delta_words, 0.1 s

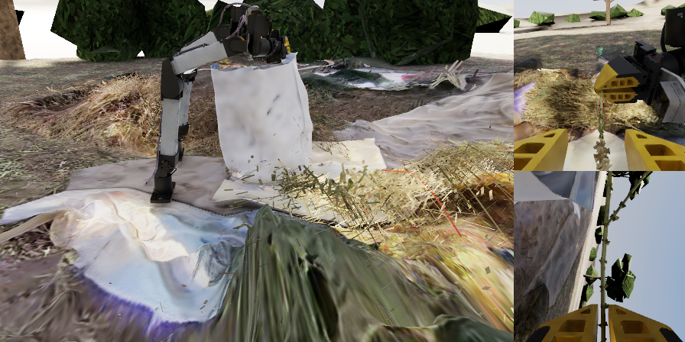R 102 111 1835, 57 4 82, -16 -97 16, 5. L 30 78 1960, 52 2 -85, -85 7 -52, 37. Camera 628, 0 29 96, 100 -1 0

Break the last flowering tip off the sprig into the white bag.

R right 3 down 4 tipleft 1 close 5 L left 1 down 4 near 2 tipaway 0 open 1
